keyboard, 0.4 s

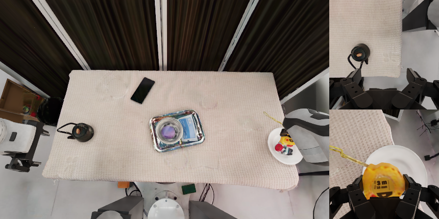R 575 798 177, 6 98 19, 92 2 -40, 66. L -400 579 92, 0 100 0, -6 0 -100, 85. Camera 897, 0 93 37, 100 0 0

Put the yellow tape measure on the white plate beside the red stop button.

R> d6 f5 w1 q1 x40
